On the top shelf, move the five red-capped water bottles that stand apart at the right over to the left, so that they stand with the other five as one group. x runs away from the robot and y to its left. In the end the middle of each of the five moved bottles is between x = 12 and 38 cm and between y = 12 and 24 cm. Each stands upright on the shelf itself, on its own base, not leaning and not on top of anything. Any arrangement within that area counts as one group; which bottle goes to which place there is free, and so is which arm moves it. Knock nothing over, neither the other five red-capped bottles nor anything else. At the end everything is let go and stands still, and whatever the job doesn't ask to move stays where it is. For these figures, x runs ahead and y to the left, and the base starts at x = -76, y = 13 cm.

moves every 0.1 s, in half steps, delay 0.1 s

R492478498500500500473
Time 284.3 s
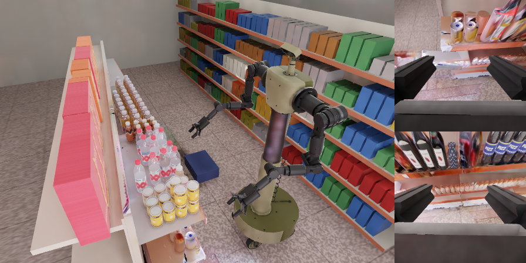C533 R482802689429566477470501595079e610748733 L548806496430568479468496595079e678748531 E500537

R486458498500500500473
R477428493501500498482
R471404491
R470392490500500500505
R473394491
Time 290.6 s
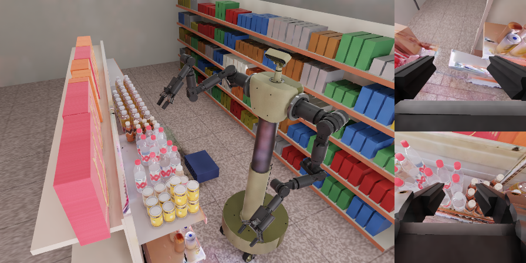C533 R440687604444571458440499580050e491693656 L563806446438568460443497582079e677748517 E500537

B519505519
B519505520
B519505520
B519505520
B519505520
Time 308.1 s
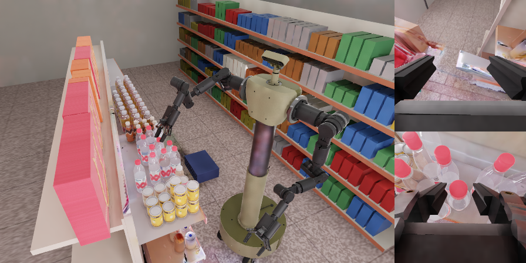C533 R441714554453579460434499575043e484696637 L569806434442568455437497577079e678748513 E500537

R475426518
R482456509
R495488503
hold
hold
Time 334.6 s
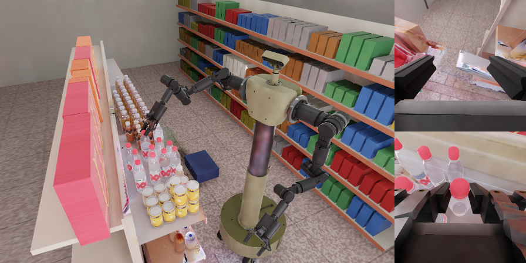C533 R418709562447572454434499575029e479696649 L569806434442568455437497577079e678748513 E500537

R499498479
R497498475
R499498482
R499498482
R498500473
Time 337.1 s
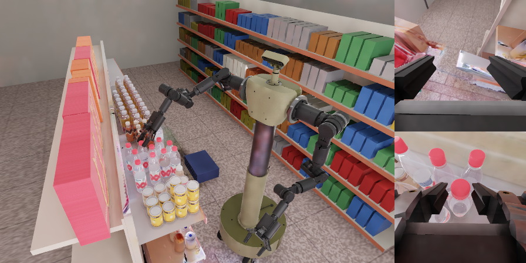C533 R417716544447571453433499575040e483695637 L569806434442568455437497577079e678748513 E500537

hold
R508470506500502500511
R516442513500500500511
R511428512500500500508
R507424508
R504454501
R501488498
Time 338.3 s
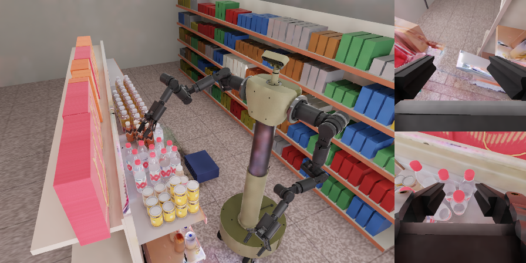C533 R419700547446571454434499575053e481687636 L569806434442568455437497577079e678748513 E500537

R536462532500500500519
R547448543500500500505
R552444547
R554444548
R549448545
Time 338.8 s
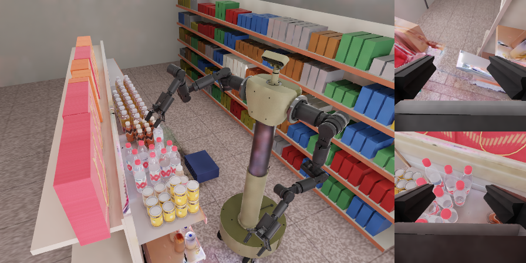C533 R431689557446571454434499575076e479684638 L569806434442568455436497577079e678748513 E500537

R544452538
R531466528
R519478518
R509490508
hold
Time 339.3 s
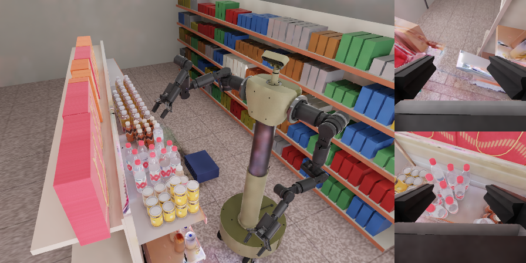C533 R440680565446571454434499575076e477679639 L569806434442568455436497577079e678748513 E500537

hold
hold
hold
hold
hold
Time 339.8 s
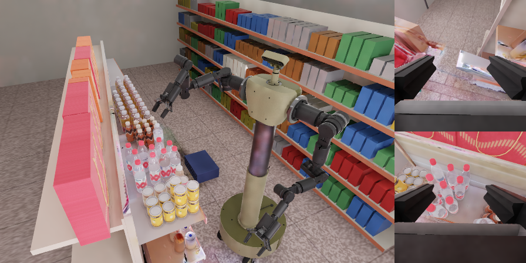C533 R440680565446571454434499575076e477678638 L569806434442568455436497577079e678748513 E500537

hold
hold
hold
hold
hold
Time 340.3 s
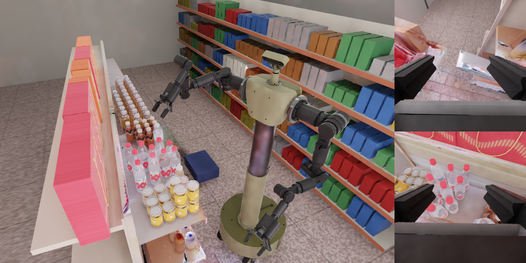C533 R440680565446571454434499575076e477678638 L569806434442568455436497577079e678748513 E500537

hold
hold
hold
hold
hold
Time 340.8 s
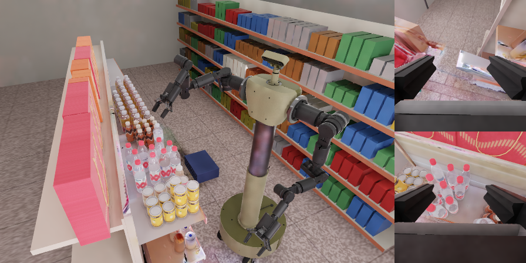C533 R440680565446571454434499575076e477678638 L569806434442568455436497577079e678748513 E500537

done
